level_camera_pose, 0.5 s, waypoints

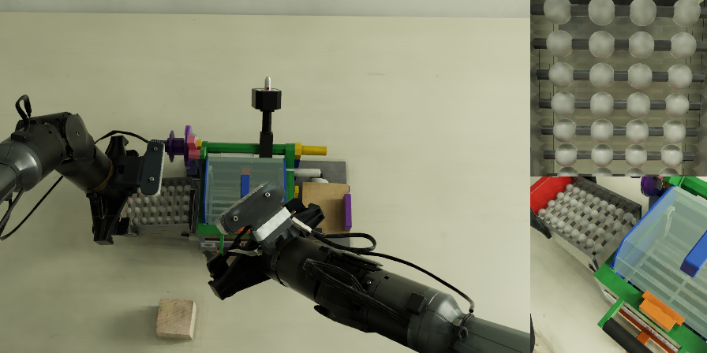R -5 679 226, -48 73 48, 76 8 64, 98. L -174 793 309, 26 97 -1, -2 -1 -100, 80. Camera 849, 3 91 42, 100 -4 0
R499670307452573548576508564098 L457698327526597499498499400080

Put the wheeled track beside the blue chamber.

R499670307452573548576508564099 L460698327526596498498499400040
